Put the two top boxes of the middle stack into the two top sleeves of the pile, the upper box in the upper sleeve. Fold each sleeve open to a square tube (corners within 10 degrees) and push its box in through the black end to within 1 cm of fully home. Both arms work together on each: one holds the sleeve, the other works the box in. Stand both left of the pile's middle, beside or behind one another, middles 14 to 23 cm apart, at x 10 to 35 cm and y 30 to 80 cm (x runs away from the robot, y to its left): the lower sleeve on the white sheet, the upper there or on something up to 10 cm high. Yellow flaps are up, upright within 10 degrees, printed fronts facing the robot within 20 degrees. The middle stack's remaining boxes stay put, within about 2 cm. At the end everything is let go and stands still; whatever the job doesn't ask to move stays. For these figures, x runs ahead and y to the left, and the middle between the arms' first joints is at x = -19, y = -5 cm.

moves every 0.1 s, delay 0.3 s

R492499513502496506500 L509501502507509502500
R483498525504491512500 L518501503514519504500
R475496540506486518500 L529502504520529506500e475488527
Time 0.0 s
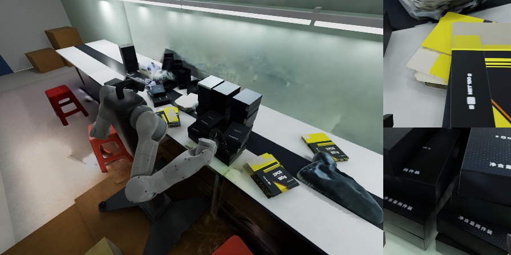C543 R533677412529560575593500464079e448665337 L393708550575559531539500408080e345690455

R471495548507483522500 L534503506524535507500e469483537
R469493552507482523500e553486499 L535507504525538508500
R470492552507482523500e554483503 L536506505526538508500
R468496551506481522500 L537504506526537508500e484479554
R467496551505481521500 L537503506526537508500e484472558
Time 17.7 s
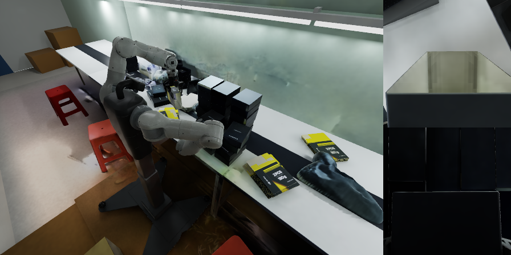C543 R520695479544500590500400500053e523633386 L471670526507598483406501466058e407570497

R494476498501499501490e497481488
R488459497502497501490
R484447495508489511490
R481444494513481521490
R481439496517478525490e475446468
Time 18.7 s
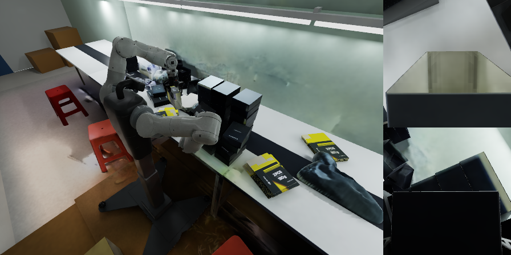C543 R506672475512497599545411492053e515609373 L471670526507598483406501466058e407570497

R480488511495483530490
R482490510495483531490
R482494509495484529490e502509491
R485494508496486526490e506527469
R487488508498488527490e507532467
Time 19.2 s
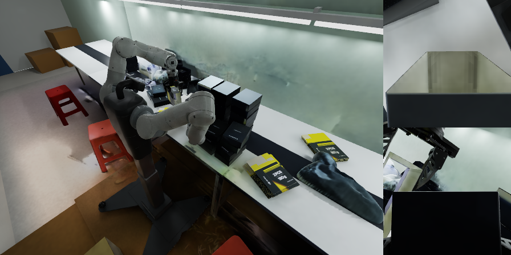C543 R496662480482497598587454515053e510594380 L471670526507598483406501466058e407570497

R488485508499488526490e508527481
R490487506500491521490e507524486
R494492503500494514490
R498496501501498507490
Re501509493
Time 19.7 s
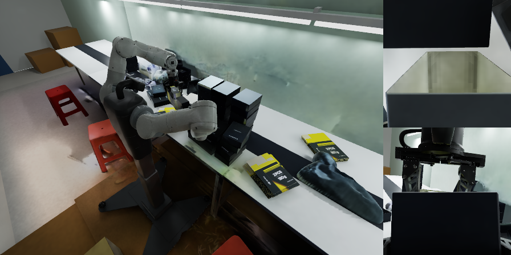C543 R489660483462494592592492537053e512600375 L471670526507598483406501466058e407570497

Re500507493
R501497500
R500497500
R500497500
R500498500
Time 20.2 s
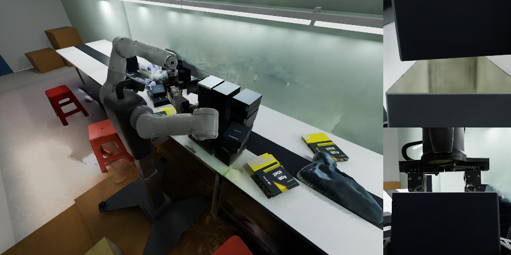C543 R488660484460491591592502540053e514605372 L471670526507598483406501466058e407570497

hold
hold
hold
hold
R503500505499495500490
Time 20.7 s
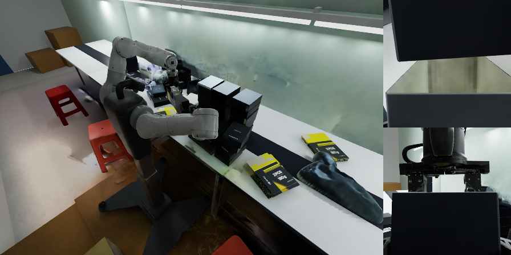C543 R488659484460490591592501540053e514606372 L471670526507598483406501466058e407570497

R506500511498491501490
R510501513497492501490e507520499
R507503512496493501490e507519499
R508499508499497501490
R506500505
R501500501499502500490
R498499500500504500490e497510486
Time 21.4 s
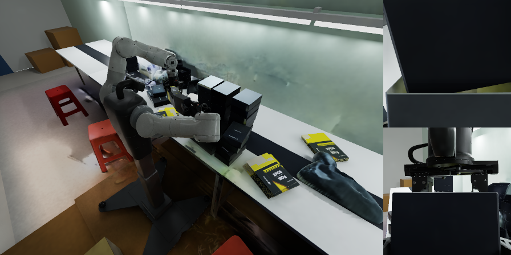C543 R490657489448493585585502552053e516611373 L471670526507598483406501466058e407570497

R494499499501507500490e495515480
R493498498503509501490
R492500498504508501490
R492501498505508501490
R492504498505506502490e500521491
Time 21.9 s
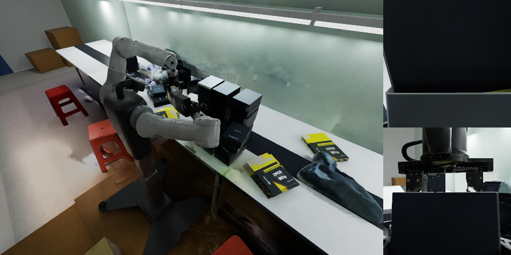C543 R489658489454493588588502547053e516614369 L471670526507598484406501466058e407570497

R493506499505505503490e501523493
R496508500505504504490
R496510501504503504490
R495511504503501503490
R495511505503500503490e508514514
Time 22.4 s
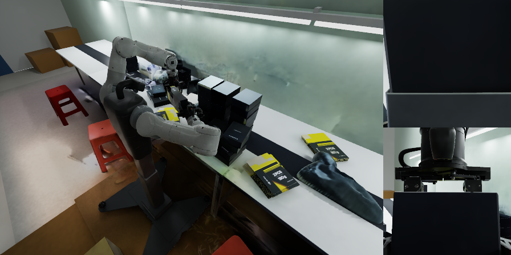C543 R485659488463484592593498537053e516621366 L471670526507598484406501466058e407570497

R495511508503500502490e508517514
R496512509502501503490
R496510507
R497506503
R499504501
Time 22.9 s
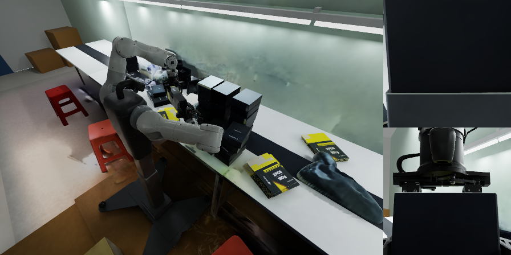C543 R484661491466474590594499535053e519625373 L471670526507598484406501466058e407570497

R500503500
R500503500
R500503500
R500503500
R500502500
R500502500
R500502500
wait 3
R499499501
R499497502498500499490
R496498509
R494499515e505503513
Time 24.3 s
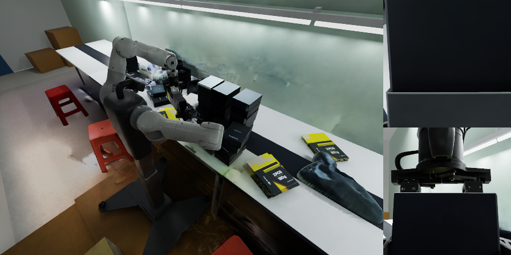C543 R483663492466474590594500535053e521626377 L470671526507598483406501466058e407570497

R489502526e509506530
R486505533
R484506536
R484506536500499500490 L499501499
R487503528
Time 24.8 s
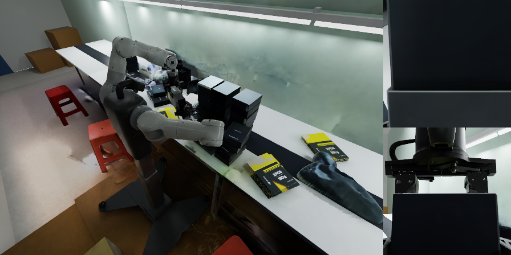C543 R480664500467477591594499534053e523627384 L471670526508598484406502466058e407570497

R490501521
R494499510
R497498504
R499497500
R499497500
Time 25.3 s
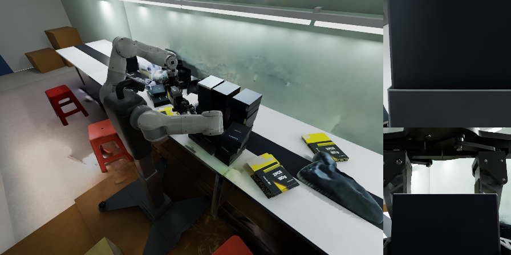C543 R475666514466478591594499535053e525629401 L471670526507598483406501466058e407570497

R500496500
R500496500
R500497500
R499497500
R499497500
R500497500
R500498500
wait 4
L499489502501500501522
L498478504501501501522
R500500499502500499490 L500468506500500500516
R499501499504500498490 L500465505498500499500
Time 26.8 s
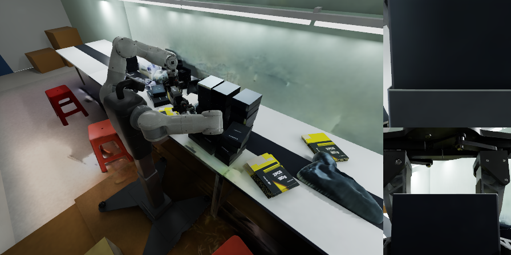C543 R475666514466477591594499535053e525629402 L471670526506598483406500466061e407570497

R497503498508499488490e500502507 L500471505497500498500e485499510
R493503496512497478490e500502507 L500479503496500498500e487501512
R491505496517496465490 L500487501495500498500
R491507496522496455490 L501492500495500498500
R494511495524498451490 L501495500495500498500
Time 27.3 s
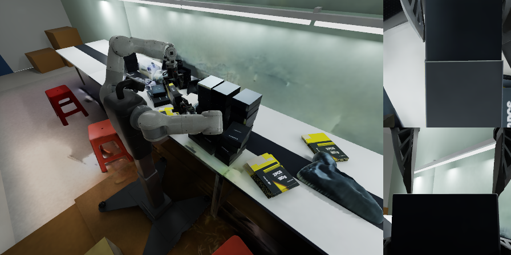C543 R473666513461473588592484536053e525631403 L470656528506598481406500467079e403569498

R496513496525500450490 L501497499494500498500
R498513497525501450490e500489501 L500498499494500498500
R500513498525501450490e500481505 L500498499494499498500
R500511500526501449490 L500497499494500497500
R501509503526502449490 L500498499494500497500
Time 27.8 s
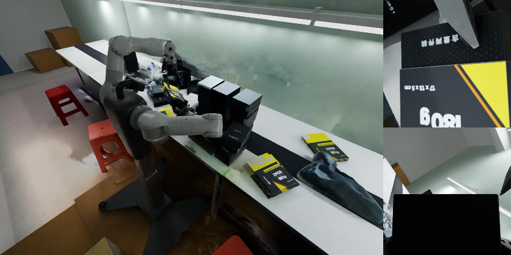C543 R468671511436485576542411517053e525632402 L470652528510596473406500467079e400570502

R502511503525503449490 L500498499494500498500
R505509503525504449490e496472505 L500498499494500499500
R508506504524506451490e495469509 L500499500495500499500
R506503505523505451490 L500501500495500498500
R505498506521504457490 L500508500496500498500
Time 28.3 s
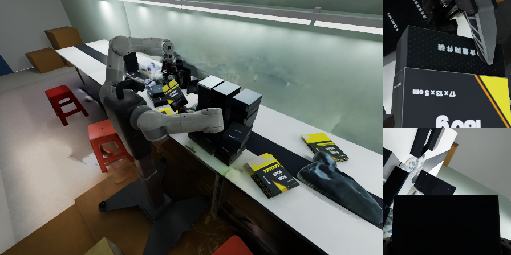C543 R469681512439513578451417475053e524624402 L470650527513592463406500466079e398572506

R503498504517504462490 L499514502497500499500
R501497503512503473490 L497523503e498510514
R497497501508500482490 L496529505e498511516
R498498500505499491490 L497527502
R496498499502499498490e501503498 L497523501
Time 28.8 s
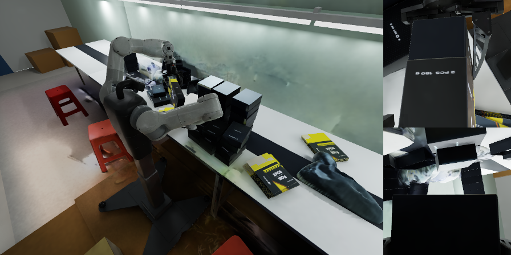C543 R475683514465522591406487467053e521612409 L471653528516589458406501467079e398575510

R497498500e502504496 L497514501
R498499499 L497506500
L498502500
L499502500
L499502501
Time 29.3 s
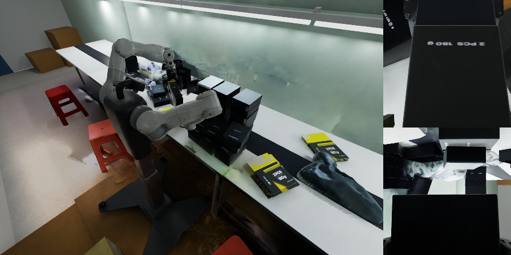C543 R475683515468522592406500467053e520610411 L470663529516589457406501467079e398578515

L498501501
hold
hold
hold
hold
L500502500499500500468
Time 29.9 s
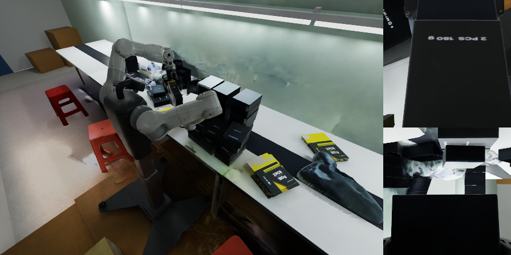C543 R475683515467521592406500467053e521610411 L470663529516589457406500466079e398578515

L500504500498499500468
L500503500499499500480
L500502501500500500490
L500501501500500500490
L501500500500500500490
hold
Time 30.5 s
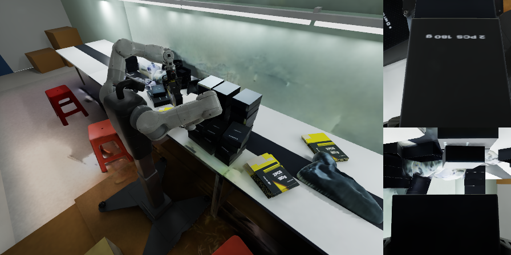C543 R475683514467521592406500467053e521610411 L469664529516588456406500466058e398579515

hold
R500500499500500500515
R501500498500500500515
R504500488500500500513
R509501478
R513499475
R514496477
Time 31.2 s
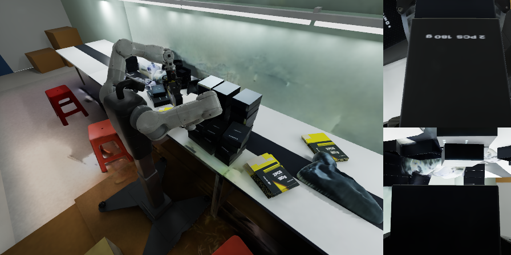C543 R474682514467520592406500466066e521610410 L469665529515588456406500466058e398579515

R518495490e500500475
R522495502e500502484
R517496514
R507499519
R496501523
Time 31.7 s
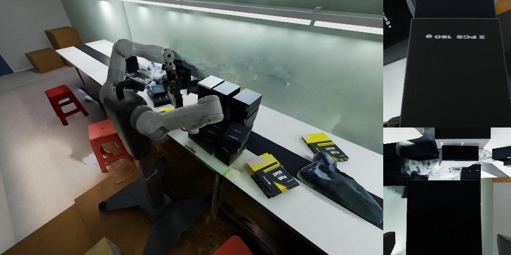C543 R479681505466520592406500465066e521609400 L469664529516588456406500466058e398579515

R493502525
R492502523
R493503519
R497504510
R500505503
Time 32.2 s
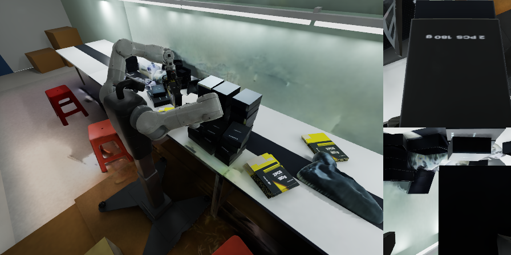C543 R480677516467519592406500466066e521609405 L470664530516588456406500466058e398579515

R502505500
R502505500
R502504500
R502504500
R502503500
R501502500
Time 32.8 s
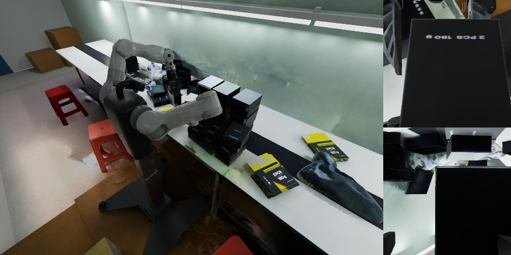C543 R479677519467520592406500466066e520609409 L470664529516588456406500466058e398579515

hold
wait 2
R504498490 L490505506500497499490
R507496480 L480509511499494499490
R518494469496505499500 L460516522498490500490
R528493463492510499500 L450521529498487499490
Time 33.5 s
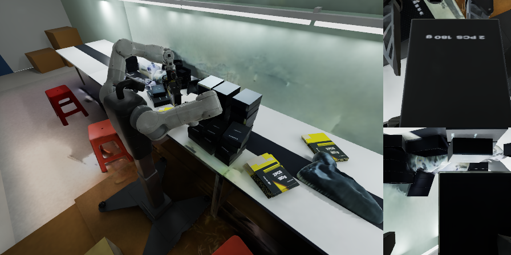C543 R479678519467521592406500466066e520608408 L469665529516588456406500466058e396579516

R534492470489516499500 L438527535498483499490e442512516
R536493479488519498500 L433529537498481499490e436519515
R534495483487519498500 L432529536497481498490
R534497484486519498500 L432529536497482498490
R536497485485518499500 L431530538498482499490
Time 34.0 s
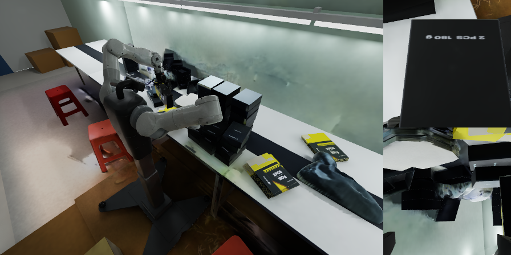C543 R491681503483537591401497483066e518603391 L446675543527587459415501447058e379582520

R539498485485518500500 L431531541499482500490e456530504
R545498487486518501500e492490492 L433532542500484501490e462532505
R550499488486517503500e494492497 L434533542501485502490
R552499489487517504500 L434533544503487504490
R553499490487516504500 L433535544503489506490
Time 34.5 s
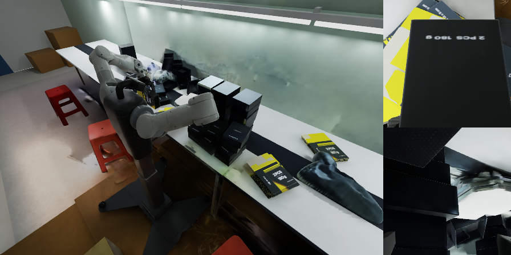C543 R511683494513563577402497519066e512594383 L412690562540585466435500424058e355594524

R552500490486515505500 L439533540503491507490
R552501490486515505500 L445531537504492507490
R545502492488513504500 L458523529503494505490
R539503493490512503500e504500521 L467518521502495504490e499524507
R528503495493509503500e504503515 L494509506507498514490
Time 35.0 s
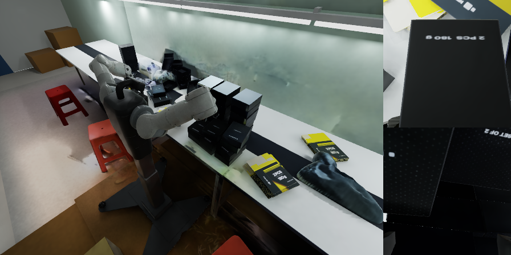C543 R537685487525582551412497548066e510590387 L381707583539590478451500413058e349607528

R519503496495506502500 L515502493513501524490
R509501498497502501500 L537496479516507529490
R503500501 L538499472517508534490
L536507468519512535490e559467500
L532514467520516534490e566488506
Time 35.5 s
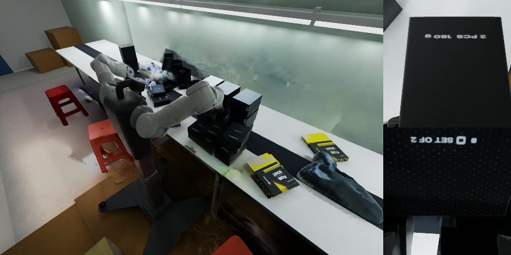C543 R552686483527590534422500562066e511590395 L376712589514599495455502411058e354605529

L518520476519515530490
L506522487517514527490
L492522503515512522490
L485522512513511518490
L476517527511506514490
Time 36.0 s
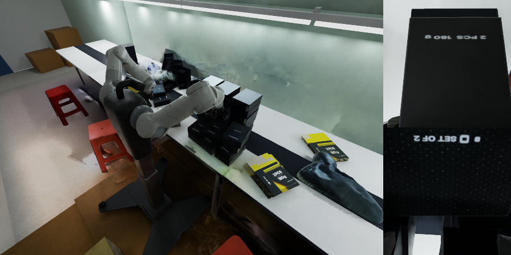C543 R552686483527590534422500562066e511590396 L390716579462586535437504422058e383594530

L473515536509503511490
L470510546508501508490
L469508548506500506490
L470504551504499504490e502523506
L470502551502499503490e498522506
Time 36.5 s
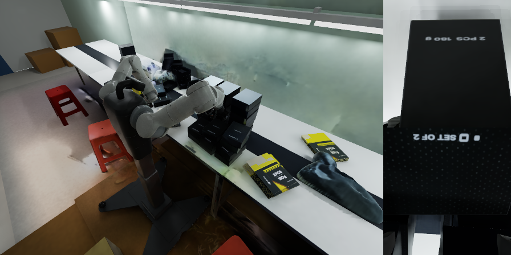C543 R552686483527590534421500562066e511590396 L382724591448565556427502432058e398608535

L472500551
L473500549
L477499540
L481499532501499501490
L486500522
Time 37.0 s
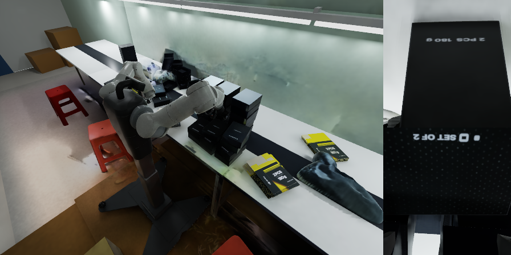C543 R552686483527590534421500562066e511590396 L370726616446560559427501431058e397620538

L489500515
L494500506
L497500502
L498500500
L498500500
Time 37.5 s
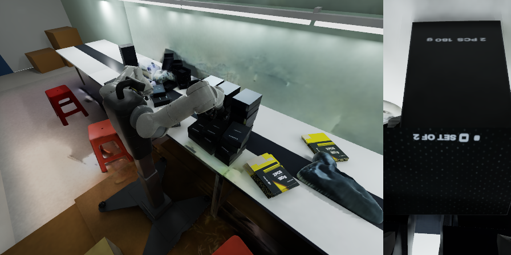C543 R552686483527590534421500562066e511590396 L364726628445560558428501431058e395628539

L498500500
L498500500
L498500500
L498500500
hold
R505509508500501500512 L499499500500499500523
R511518516501501500512 L500499499500499500523
R513529517500501500507 L508491492500500500516
R513534515 L515484485
R508532509 L528474476498503499500
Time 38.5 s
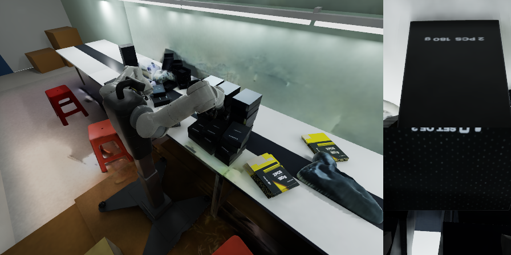C543 R554687486528590535422500562074e512591398 L363726628445559558428501431071e395627539

R504527504 L534467468495504499500
R501522501 L534469466487510497500
R500518501 L530474469480516495500e483445483
R497511497 L521479472478517495500e476454484
R495504495 L519483475478517495500
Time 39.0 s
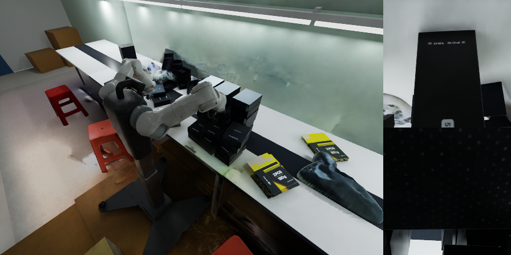C543 R559700491528590534422500563078e516597408 L374717616448564557425497434079e396612536

R491500489497500502500 L517485476478517495500
R488499483495500504500 L517484477478517495500
R483500478494500505500e499496486 L517486477479518495500
R481500475494500506500e499496483 L517488478480519494500
R480500476494500506500 L516494478482521493500
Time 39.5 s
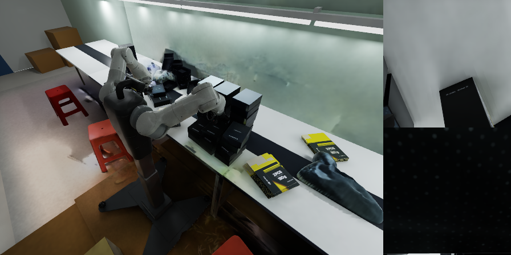C543 R556703490527591533422501563078e516598408 L385710601470588537407483467079e388593529

R482500477494501505500 L515498477484522493500
R485500482496501503500 L514504474486524492500
R489500485 L515508475488525491500e466508503
R493500490 L516510473488524490500e465513504
R495500494 L518510473488524489500
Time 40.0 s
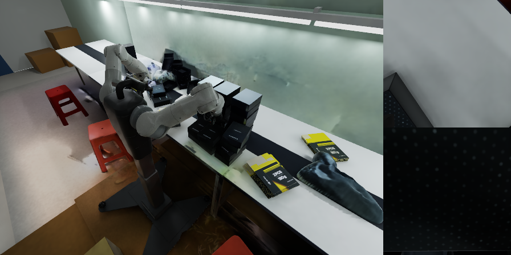C543 R548703479520595523422501563078e515595403 L393708588490599512401489511079e379589527

R499490498 L517509473489525490500
R501480501 L516509474489525490500
R486469507501509505500e492488494 L517509474488525490500e498516509
R470462512502519509500e487482498 L516510475488524491500e511514510
R449479521503528515500 L513511475489525492500
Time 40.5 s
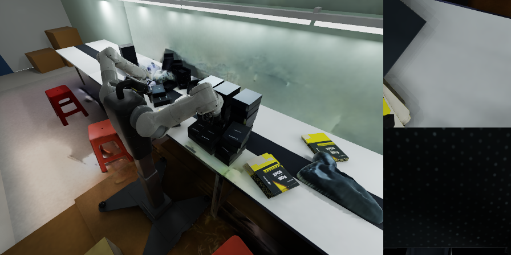C543 R546701476518596522422500563078e514593400 L400713574508599491417511555079e366596529

R464494516502520510500 L508507486494515495500
R455508517499524513500 L508508486493514495500
R439512524500538519500 L510507483492518493500e522509508
R426514529501541522500 L509509481492519494500e524511508
R425517526501540523500e510518521 L505507487494514497500
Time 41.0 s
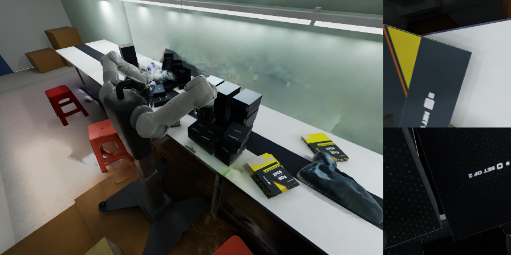C543 R529691484507598521453485587078e510588403 L407718562514594468447534577079e367603533

R425517527501541523500e515526518 L505505491496509498500
R416524523501538523500 L503502497499505499500
R408532518500534521500 L502500500
R403540510499527518500 L502499502
R401544505498521515500 L502499502
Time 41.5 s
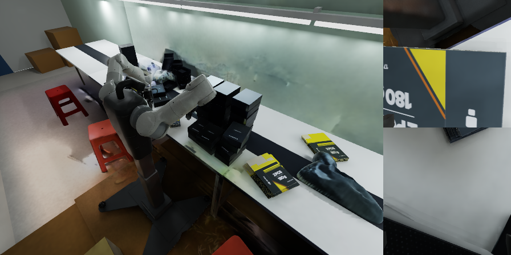C543 R494696500488595529534476591078e512594416 L410721554512588455469547583079e375608536

R403545501497519514500e493558554 L502499501
R405543500498517513500
R417537499498514511500
R428531498498511510500
R448522500499508507500e469514535
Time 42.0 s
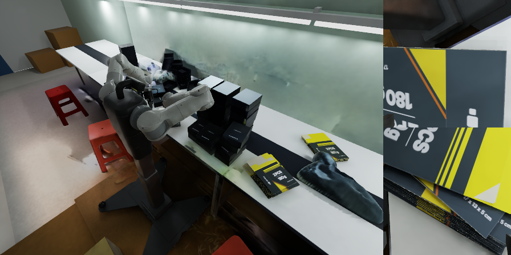C543 R450712509480589541578489562078e512616436 L410721554512588455470547583079e375608536

R460517498499506505500e470500529
R482507501
R492502500
hold
hold
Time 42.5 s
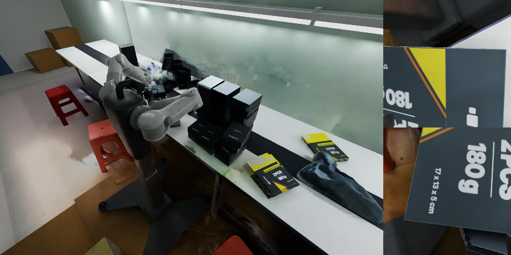C543 R423724510477586545589500546078e501629454 L410721555512588455470547583079e375608536

hold
hold
R502504501497500499460 L500504499501500500500
R503507502496500498460 L500507498503500500500
R504510505495500497460e483484512 L501511496504499500500
R504513504493499497460e477480515 L502513495504499499500
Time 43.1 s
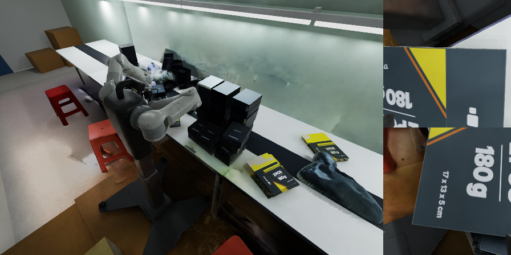C543 R422724510477587544589500546072e498629455 L410721555512589455470546584079e375608536

R506511509494499495466 L502514494504499499500
R505511509493499495484 L502514494504499500500
R502512505495499497500e478490512 L502512495
R500511504497500498500e478488511 L501511496501500500500
R500507503 L499509497
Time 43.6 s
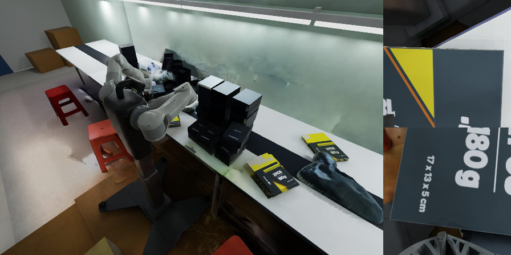C543 R425730513482592534589500546000e492624460 L411727553512592463469539587079e373608536

R499505503 L500507497
R499504499 L500504499
Re495494502 L499502500
Re495494501
hold
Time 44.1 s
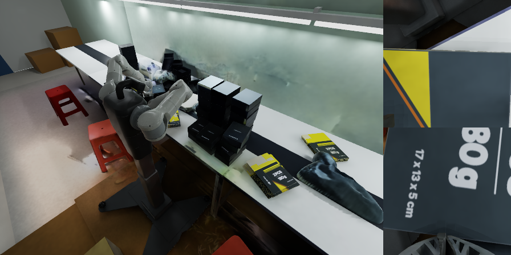C543 R426735514485594530589500546000e485622463 L412732552512593464469538587079e374610537

hold
hold
R499499504 L500500498
R498499507501499501500 L501500495
R497499507 L502500493
R497500505e490494503 L501500494
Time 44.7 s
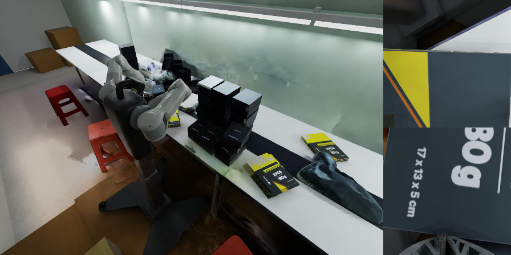C543 R425735514485594530589500546000e483621464 L412732552512593464469538587079e374610537

R498498504e489492503 L501500494
R499494506 L501500493
R499490506 L500500494
R499488506 L500499494
R505491511505501503500 L501499496498494499500
